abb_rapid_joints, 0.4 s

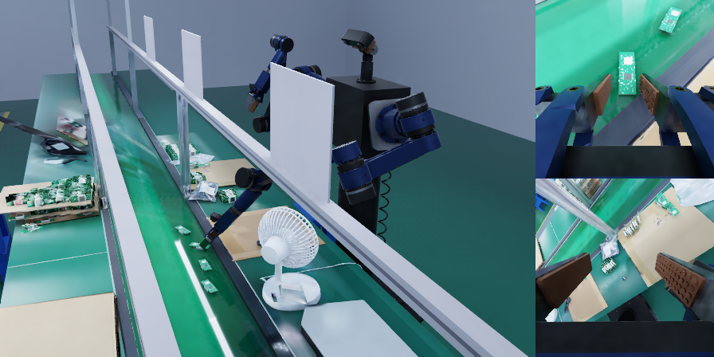R joints -89 69 147 -94 144 52, 235 -504 331, 56 2 -83, -54 -75 -38, 75. L joints 15 64 -72 115 -28 145, 574 62 15, 48 -43 -77, -66 -75 0, 37. Camera 941 1675 846, -32 -88 -34, -94 34 0
T_ROB_R: MoveAbsJ [-89.2,69.3,147.3,-94.5,143.6,52.0], vmax, fine, tool0;
T_ROB_R: g_MoveTo 75.4;
T_ROB_L: MoveAbsJ [14.7,64.2,-72.2,115.5,-28.2,145.2], vmax, fine, tool0;
T_ROB_L: g_MoveTo 36.7;

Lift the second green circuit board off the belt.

T_ROB_L: MoveAbsJ [15.1,65.0,-71.1,115.4,-27.9,145.4], vmax, fine, tool0;
T_ROB_L: g_MoveTo 38.2;
